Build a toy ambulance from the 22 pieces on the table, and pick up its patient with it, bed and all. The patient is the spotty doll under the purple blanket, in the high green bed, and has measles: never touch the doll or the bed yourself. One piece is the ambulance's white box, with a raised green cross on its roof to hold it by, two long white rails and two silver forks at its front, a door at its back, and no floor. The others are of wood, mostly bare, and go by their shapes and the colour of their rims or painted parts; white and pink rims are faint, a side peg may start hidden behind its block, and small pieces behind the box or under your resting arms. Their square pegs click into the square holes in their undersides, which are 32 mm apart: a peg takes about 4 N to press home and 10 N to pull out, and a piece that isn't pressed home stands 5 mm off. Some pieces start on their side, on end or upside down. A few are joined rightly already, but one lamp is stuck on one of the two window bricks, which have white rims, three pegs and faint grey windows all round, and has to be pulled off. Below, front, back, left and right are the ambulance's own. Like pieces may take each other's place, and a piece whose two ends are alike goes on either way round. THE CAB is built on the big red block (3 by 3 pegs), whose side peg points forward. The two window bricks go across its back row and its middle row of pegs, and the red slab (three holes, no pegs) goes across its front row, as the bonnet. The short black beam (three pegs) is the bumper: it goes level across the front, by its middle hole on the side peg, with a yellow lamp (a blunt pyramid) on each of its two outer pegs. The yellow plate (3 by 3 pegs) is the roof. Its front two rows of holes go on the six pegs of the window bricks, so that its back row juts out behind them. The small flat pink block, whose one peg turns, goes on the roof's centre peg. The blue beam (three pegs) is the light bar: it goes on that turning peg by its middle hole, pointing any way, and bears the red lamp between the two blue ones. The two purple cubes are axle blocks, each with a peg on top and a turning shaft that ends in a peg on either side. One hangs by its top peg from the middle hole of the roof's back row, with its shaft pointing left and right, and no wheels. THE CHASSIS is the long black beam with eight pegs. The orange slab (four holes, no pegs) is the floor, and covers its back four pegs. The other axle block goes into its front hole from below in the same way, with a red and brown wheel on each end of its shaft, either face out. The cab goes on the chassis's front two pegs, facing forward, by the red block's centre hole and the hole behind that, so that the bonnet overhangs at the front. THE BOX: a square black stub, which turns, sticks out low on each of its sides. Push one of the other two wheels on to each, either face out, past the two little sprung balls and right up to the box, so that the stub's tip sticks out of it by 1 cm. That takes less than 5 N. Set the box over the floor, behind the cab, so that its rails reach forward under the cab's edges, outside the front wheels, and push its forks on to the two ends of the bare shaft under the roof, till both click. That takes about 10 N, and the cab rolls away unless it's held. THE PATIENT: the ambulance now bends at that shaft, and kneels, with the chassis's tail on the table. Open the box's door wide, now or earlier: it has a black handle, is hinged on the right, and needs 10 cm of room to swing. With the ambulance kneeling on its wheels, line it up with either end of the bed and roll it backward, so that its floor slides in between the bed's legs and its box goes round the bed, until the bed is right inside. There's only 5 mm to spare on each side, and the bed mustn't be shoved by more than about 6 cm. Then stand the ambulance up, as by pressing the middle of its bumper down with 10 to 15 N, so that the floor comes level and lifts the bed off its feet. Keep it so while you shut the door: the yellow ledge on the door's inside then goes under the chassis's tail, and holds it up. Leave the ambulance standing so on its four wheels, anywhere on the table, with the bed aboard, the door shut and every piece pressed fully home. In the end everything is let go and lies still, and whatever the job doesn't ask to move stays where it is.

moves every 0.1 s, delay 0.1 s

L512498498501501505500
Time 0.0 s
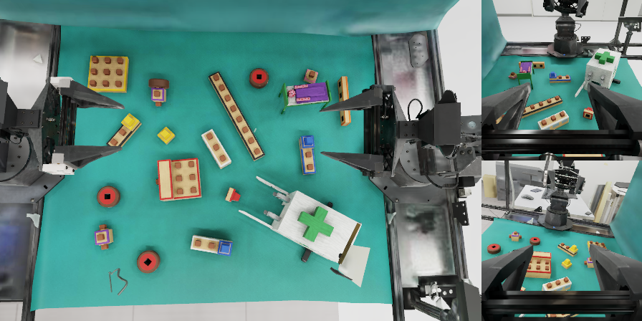C580 R546628283400501499499482598066 L462630285600510503503499400065

L524497495502502510500
L535499493502503514500
L538506492503504517500
L528504494503503512500
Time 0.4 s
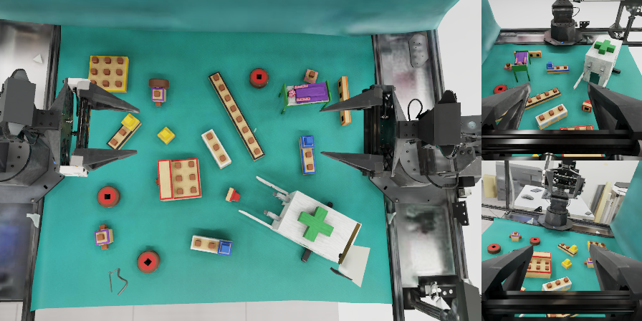C580 R546628283400501499499482598066 L471633283596527500500501400065

L527506493503503512486
L530509492503504514486
L525508493502503511492
L525509492502504511500
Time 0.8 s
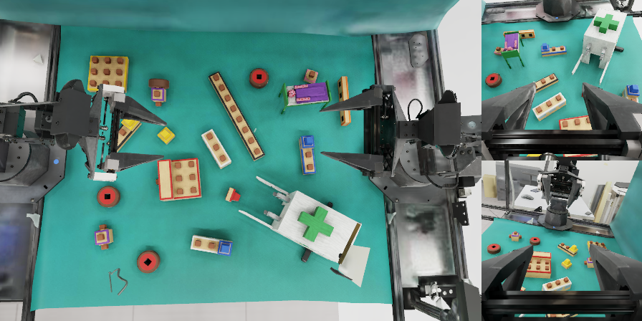C580 R546628283400501499499482598066 L479638282591542498497504400053

L528512491503504513500
L524510492502503511500
L524512490502504512500
L526516490502505513500
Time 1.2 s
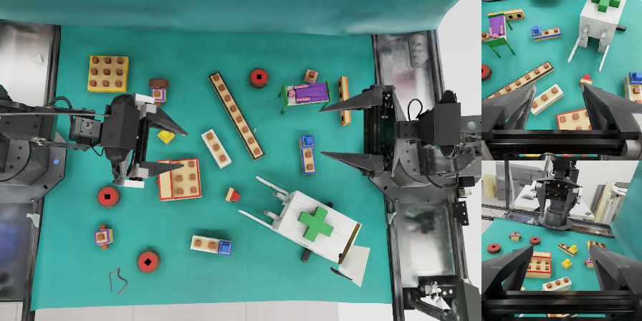C580 R546629283400501499499482598066 L488646279581558496491506401052

L522513491502504511500
L521515490501505511500
L523518488502505513500
L520515490502504511500
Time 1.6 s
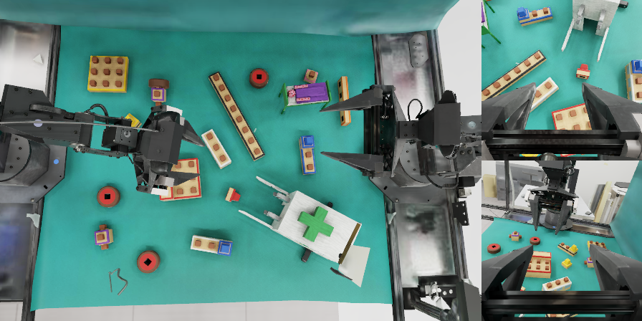C580 R546629283400501499499482598066 L494654276571571494485506401052

L519516488502505511500
L519520487502506512500
L517517489501505511500
L516518488501505511500
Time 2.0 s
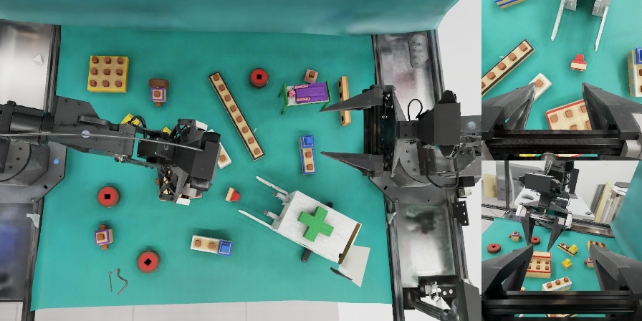C580 R546629283400501499499482598066 L500665272556582493479506402052

L515522488501506512500
L514519488501506510500
L513519488501506510500
L512522487500505510500
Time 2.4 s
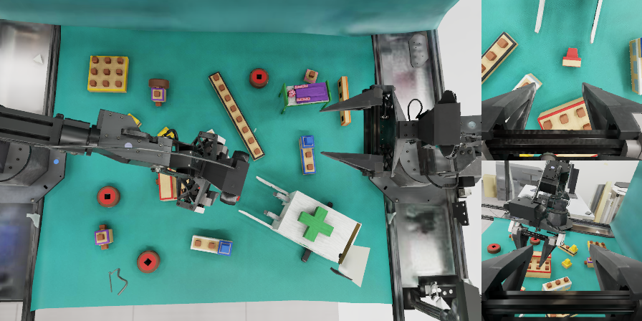C580 R546629283400501499499482598066 L504677268539592491471503404052

L511519488500505509500
L510515491500504506500
L509511493500503503500
L509507494500502501500
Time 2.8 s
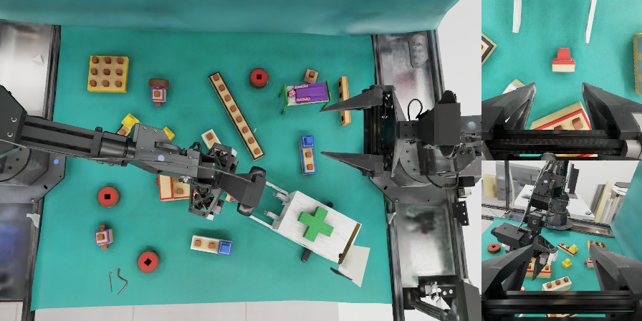C580 R546629283400501499499482598066 L506688265527596491467501406052

L509503494499502500500
L508499495
L507494496
L508492497499501497500
